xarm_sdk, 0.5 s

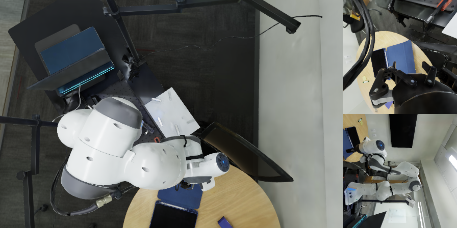R 368 117 105, 5 -49 -87, -45 77 -46, 88. Camera 162 189 1067, -10 6 -99, 57 82 -1
arm.set_servo_cartesian([368.3, 117.4, 104.8, -152.1, -10.4, -155.2])
arm.set_gripper_position(848)

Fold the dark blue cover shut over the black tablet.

arm.set_servo_cartesian([369.5, 108.3, 52.1, -149.1, -13.8, -147.3])
